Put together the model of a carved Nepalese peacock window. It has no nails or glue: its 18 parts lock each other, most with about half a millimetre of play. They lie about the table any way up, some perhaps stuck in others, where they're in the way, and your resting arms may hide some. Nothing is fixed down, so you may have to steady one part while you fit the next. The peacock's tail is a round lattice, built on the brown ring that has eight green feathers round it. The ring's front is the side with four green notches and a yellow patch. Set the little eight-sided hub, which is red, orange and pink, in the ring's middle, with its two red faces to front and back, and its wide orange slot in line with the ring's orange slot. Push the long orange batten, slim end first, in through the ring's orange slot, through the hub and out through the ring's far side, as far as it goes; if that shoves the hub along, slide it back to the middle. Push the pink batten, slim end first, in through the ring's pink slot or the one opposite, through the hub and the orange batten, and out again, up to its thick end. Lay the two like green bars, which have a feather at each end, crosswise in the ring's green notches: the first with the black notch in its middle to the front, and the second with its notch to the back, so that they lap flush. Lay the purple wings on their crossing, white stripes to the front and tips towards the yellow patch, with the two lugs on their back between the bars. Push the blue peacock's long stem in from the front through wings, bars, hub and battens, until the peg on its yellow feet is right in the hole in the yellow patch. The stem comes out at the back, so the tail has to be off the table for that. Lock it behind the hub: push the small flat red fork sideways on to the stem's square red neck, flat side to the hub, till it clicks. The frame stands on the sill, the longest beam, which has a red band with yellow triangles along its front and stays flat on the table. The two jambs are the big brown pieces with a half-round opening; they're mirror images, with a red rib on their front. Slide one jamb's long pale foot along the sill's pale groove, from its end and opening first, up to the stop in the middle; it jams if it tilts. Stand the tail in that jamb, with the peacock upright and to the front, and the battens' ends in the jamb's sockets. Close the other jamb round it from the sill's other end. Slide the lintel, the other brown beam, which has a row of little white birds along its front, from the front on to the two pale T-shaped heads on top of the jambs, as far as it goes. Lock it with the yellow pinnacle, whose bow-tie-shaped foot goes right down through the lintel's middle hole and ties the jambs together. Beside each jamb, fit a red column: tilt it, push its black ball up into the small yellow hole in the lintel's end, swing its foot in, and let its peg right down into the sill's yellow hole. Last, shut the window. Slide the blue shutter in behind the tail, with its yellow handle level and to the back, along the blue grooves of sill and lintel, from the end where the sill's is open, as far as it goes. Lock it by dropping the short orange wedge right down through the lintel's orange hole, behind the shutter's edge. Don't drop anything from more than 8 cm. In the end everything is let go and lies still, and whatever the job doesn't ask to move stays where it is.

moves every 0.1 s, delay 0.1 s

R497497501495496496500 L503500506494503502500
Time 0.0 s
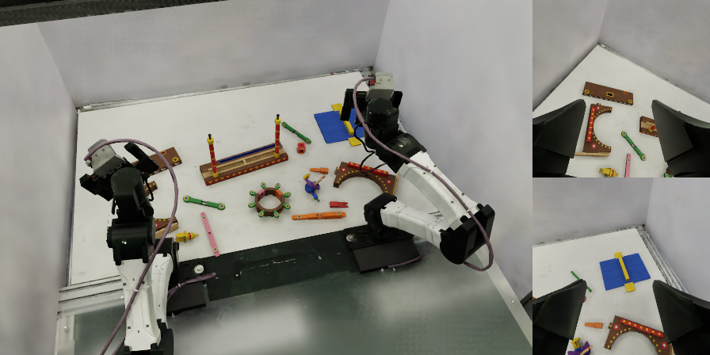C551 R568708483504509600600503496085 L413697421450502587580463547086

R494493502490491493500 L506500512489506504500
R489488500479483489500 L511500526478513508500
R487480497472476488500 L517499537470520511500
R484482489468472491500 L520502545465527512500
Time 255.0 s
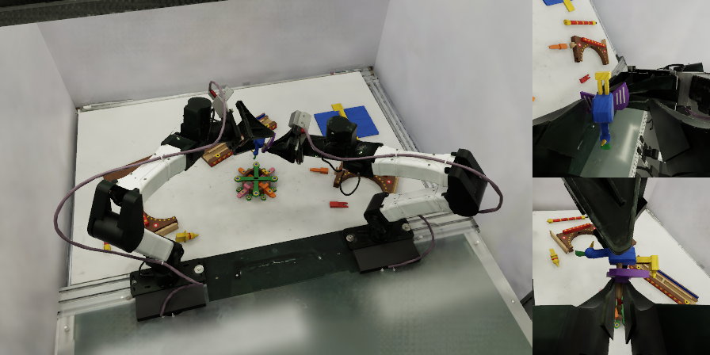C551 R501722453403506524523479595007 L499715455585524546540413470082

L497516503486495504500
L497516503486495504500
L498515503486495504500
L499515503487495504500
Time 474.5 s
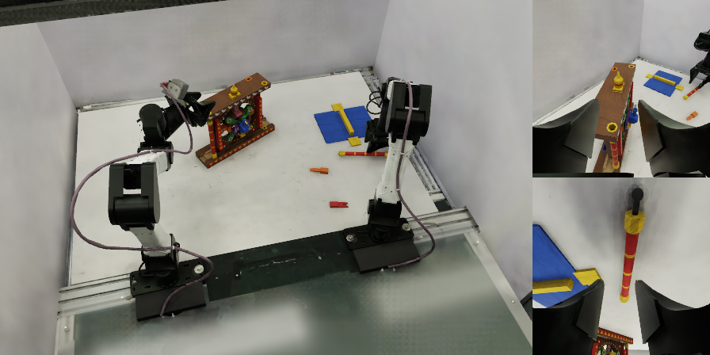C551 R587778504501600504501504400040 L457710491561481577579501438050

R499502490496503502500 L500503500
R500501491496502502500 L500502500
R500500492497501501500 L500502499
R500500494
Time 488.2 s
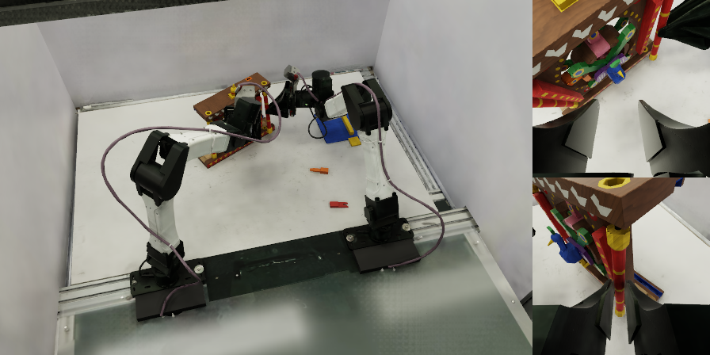C551 R499755526401509510511513599013 L482747496500550586600500500050

R500494500
R500495500
hold
hold
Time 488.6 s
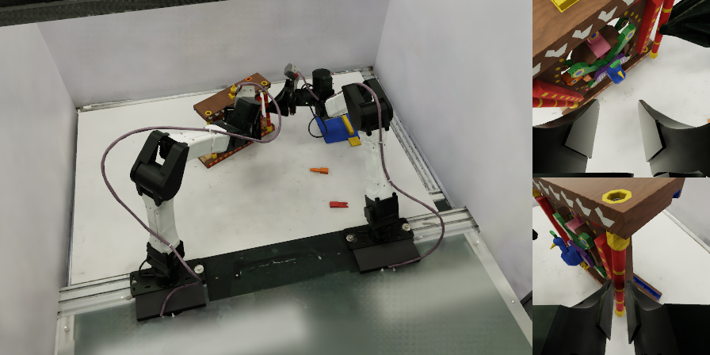C551 R499752526401508511511511599013 L482747496500550586600500500050

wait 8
R499501501500500501490
R499501501501500501490
R499501502502500502490
R498502502
R498503502502500503490
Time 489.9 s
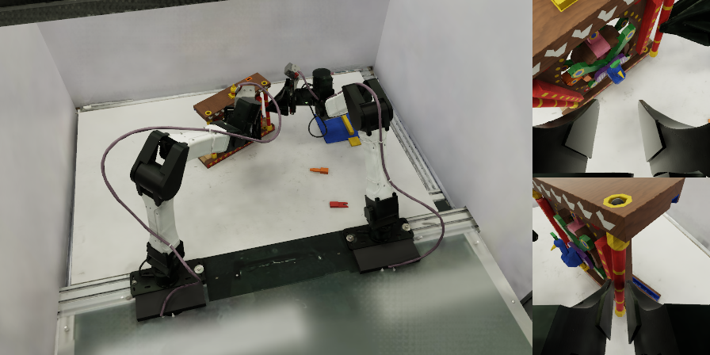C551 R499752526401507511511510599013 L482747496500550586600500500050

R498503503503500503490
R498503504504500504490
R498503503504500503490
R498503503504500503490
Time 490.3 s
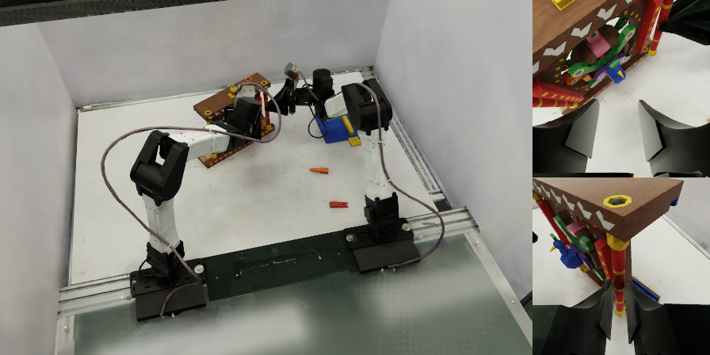C551 R499752527401505511511510599012 L482747496500550586600500500050

R498503502504500503490
R498504503504500503490
R498504502504500503490
R498504502504500503490
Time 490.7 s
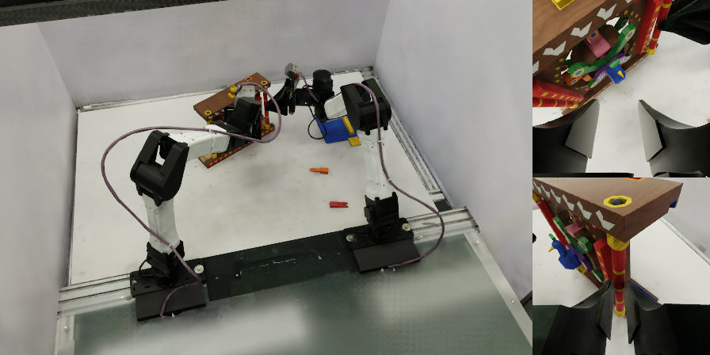C551 R499752527401503511511507599012 L482747496500550586600500500050

R498504502504500503490
R498504503504500503490
R498504503504500503490
R498504503504500503490
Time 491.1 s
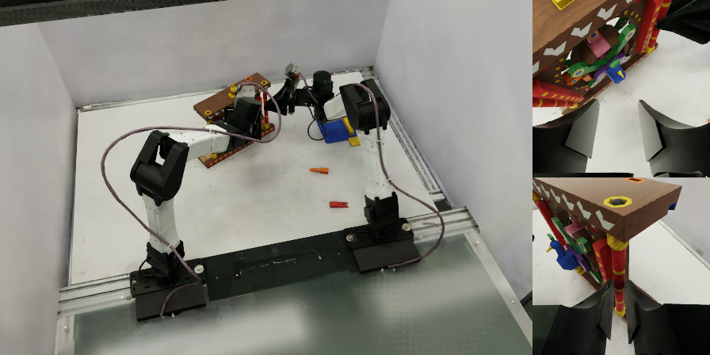C551 R498752528401502511511505599012 L482747496500550586600500500050

R498504503504500503490
R498504503504500503490
R498505503503500503490
R499505502503500503490
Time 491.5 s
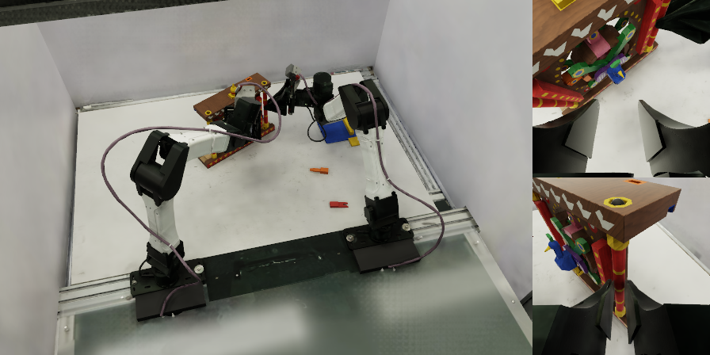C551 R498752528401500511511503599012 L482747496500550586600500500050

R499505502502500502490
R499504502
R499505502
R499504502
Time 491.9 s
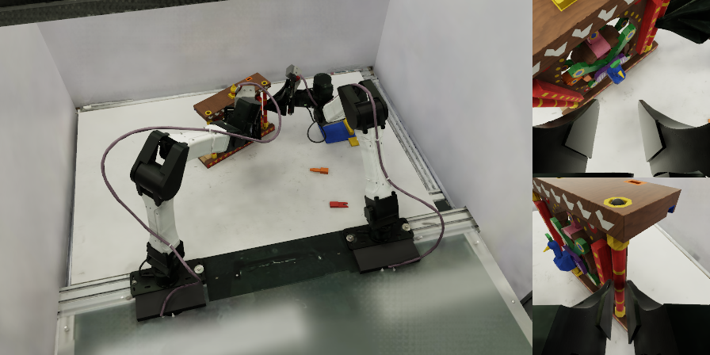C551 R498752528401498511511502599012 L482747496500550586600500500050

R500504501
R500504501
R500504501
R500503501
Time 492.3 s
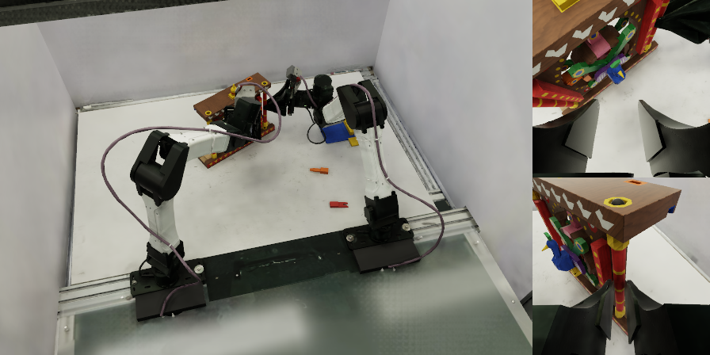C551 R498752528401497511511500599013 L482747496500550586600500500050

R500503500
R500503500
R500503500
R500503500
R500503500
R500503500
R500502500
hold
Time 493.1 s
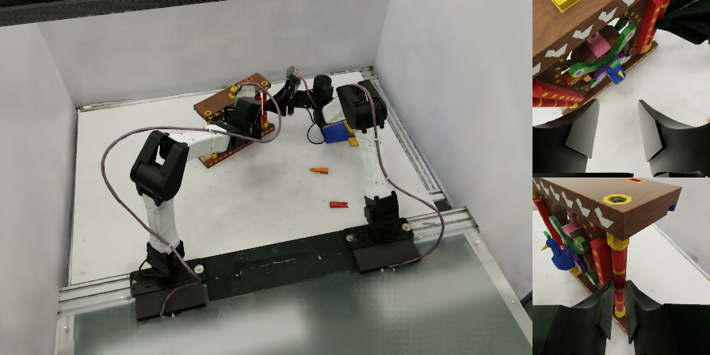C551 R498752528401497511511501599012 L482747496500550586600500500050

hold
hold
hold
hold
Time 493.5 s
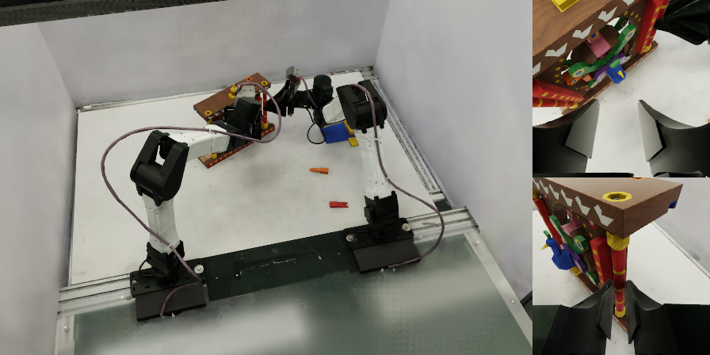C551 R498753528401498511511502599012 L482747496500550586600500500050

R500500501
R500501501
hold
R499501500
R499502500
R499502500
R500503501
R500502501
R500503501
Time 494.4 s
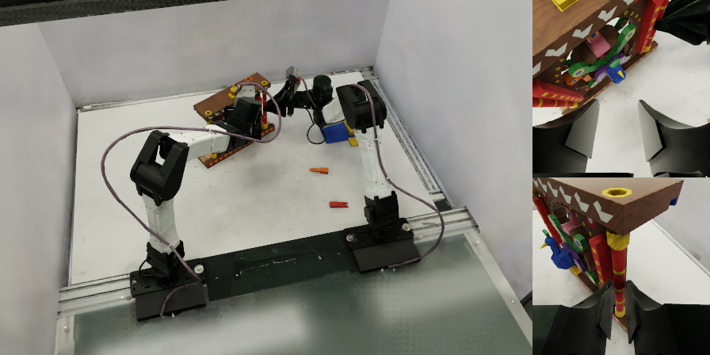C551 R498753529401498511511502599012 L482747496500550586600500500050

R500504500
R500506500
R500508500
R500507500
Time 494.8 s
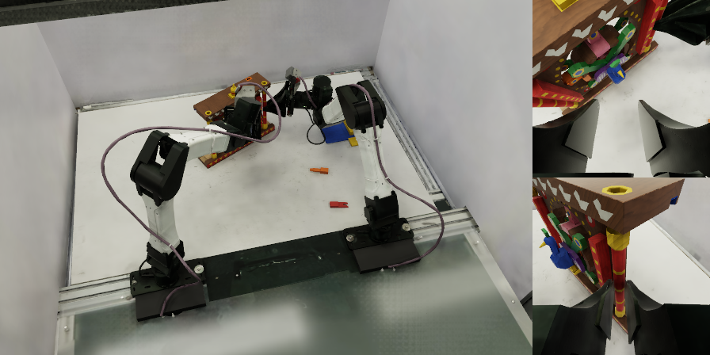C551 R497754529401497511510502599013 L482747496500550586600500500050

R500506500
R501504500
R501503500
R501503500
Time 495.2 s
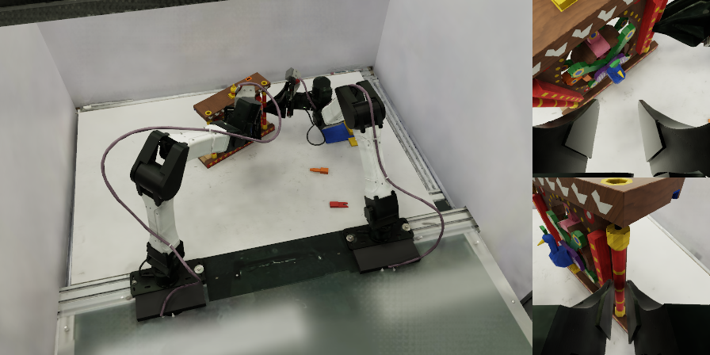C551 R497755529401497510510502599013 L482747496500550586600500500050

R500503500
R500503500
R500503499
R501503500
R501503500
R501502500
R500502500
R500502500
R500502500500501501518
R501502500500501501518
R501502500500501500517
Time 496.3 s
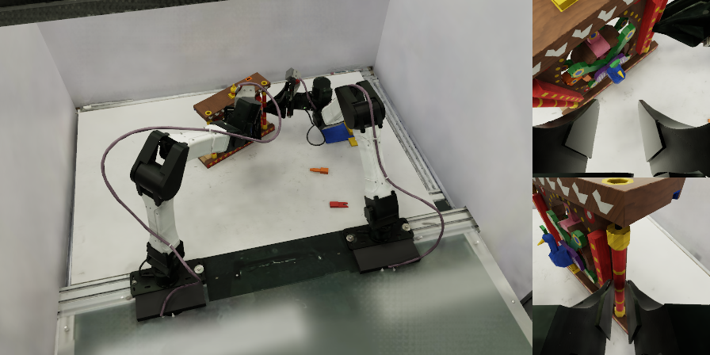C551 R497756529401497511511501599028 L482747496500550586600500500050

R501498498
R500493497
R500493498
R500492498
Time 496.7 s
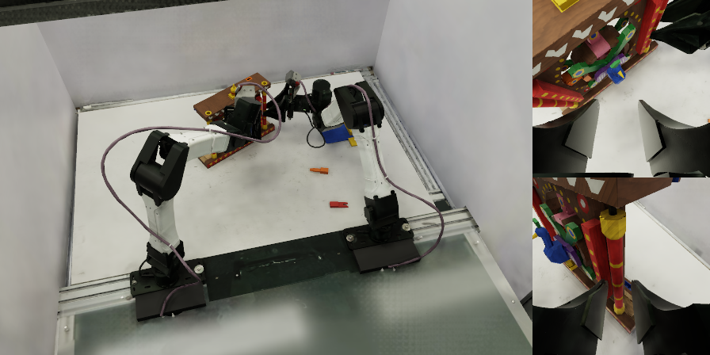C551 R497758529401498512512503599029 L482747496500550586600500500050

R500491499
R500491499
R500491499
R500492499
R500493499
R500496499
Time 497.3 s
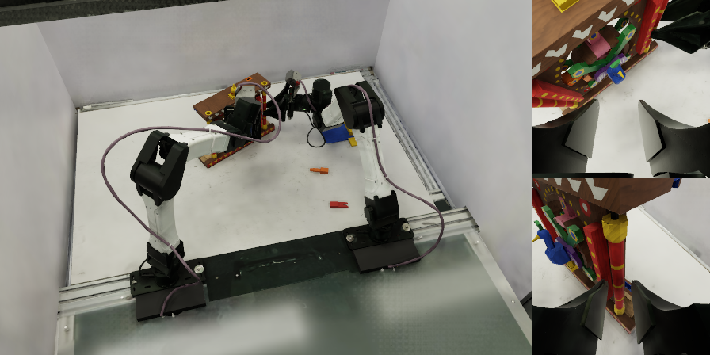C551 R498756529401497512512502599029 L482747496500550586600500500050

hold
R500502499
R500502499
R500502499
R500502499
R500502499
R500502499
R500502499
hold
R509502499 L496509500503497501500
R519502498 L493518500506494501500
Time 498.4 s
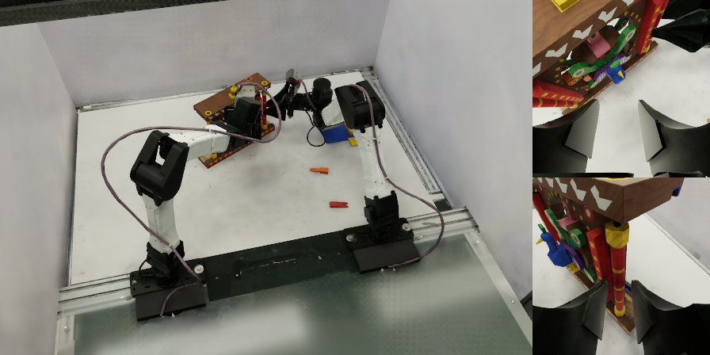C551 R498755528401497511511501599029 L482747496500550587600500500050

R526503499500499499540 L484533493511488502500
R532500503502500499540 L476546485514484503500
R529500510504499496540 L467556476516480503500
R523505511503497493517 L462558474519477501500
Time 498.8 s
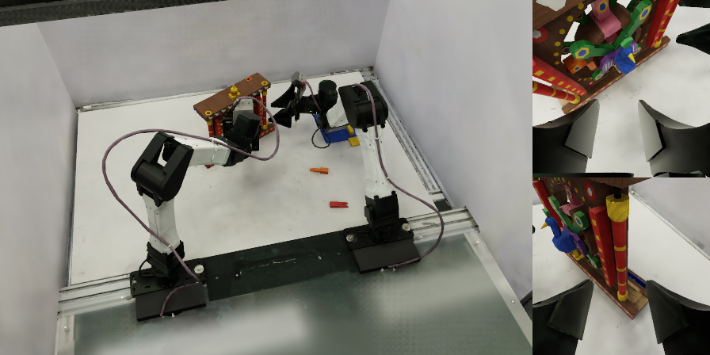C551 R504758528401499511511504599070 L478757492493544590600503507050

R516510512502496491513 L459555479518477499500
R512511514502495491500 L457553483516479499500
R508508516502496492500 L461537498513483497460
R505508516502496492500 L467524510511487496460
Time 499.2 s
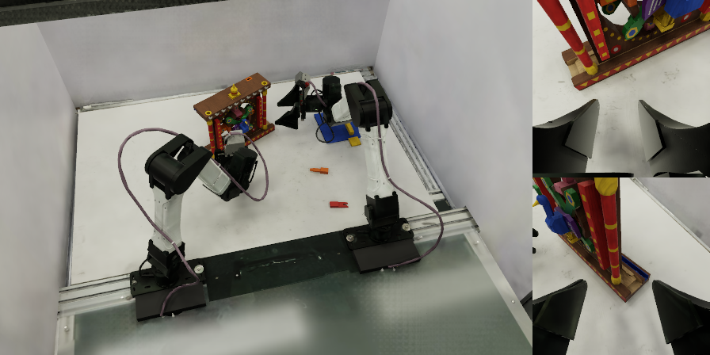C551 R508762531401508507508502600084 L467777484475532591597505525040

R502510515501496493500 L473514518508491496461
R501513514500496492500 L474513519505493498489
R500518513499496492500 L482512512502496500500
R499524512497496492500 L491511506
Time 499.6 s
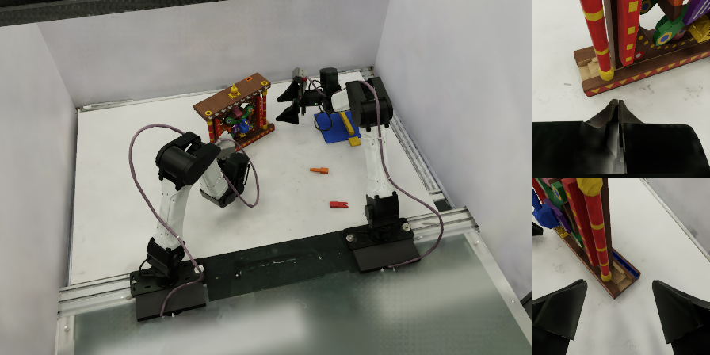C551 R508761534401514505505498600084 L461779488469526591595499532000

R499531510495497491500 L496509503
R498534509494497491500 L496509501
R498531508495498492500 L495510500
R499527508496498493500 L495511500498500502500
